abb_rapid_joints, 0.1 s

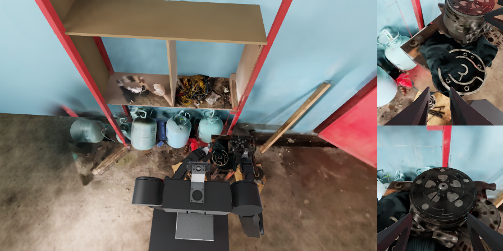R joints 14 19 -6 -99 -20 7 22, 392 -311 113, 90 7 -42, 7 -100 -1, 71. L joints 4 5 -31 95 2 -18 -53, 366 -94 124, 49 -57 -66, -75 -66 1, 25. Camera -143 40 1389, 49 1 -87, 6 -100 2
T_ROB_R: MoveAbsJ [13.5,18.6,-6.4,-99.1,-19.5,6.6,22.4], vmax, fine, tool0;
T_ROB_R: g_MoveTo 71.3;
T_ROB_L: MoveAbsJ [4.2,4.6,-30.9,95.3,2.2,-18.0,-53.0], vmax, fine, tool0;
T_ROB_L: g_MoveTo 25.0;

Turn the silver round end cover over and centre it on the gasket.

T_ROB_R: MoveAbsJ [17.3,20.5,-8.3,-106.7,-22.1,7.2,27.3], vmax, fine, tool0;
T_ROB_R: g_MoveTo 72.3;
T_ROB_L: MoveAbsJ [12.0,8.9,-35.4,83.3,1.6,-11.2,-62.8], vmax, fine, tool0;
T_ROB_L: g_MoveTo 25.3;
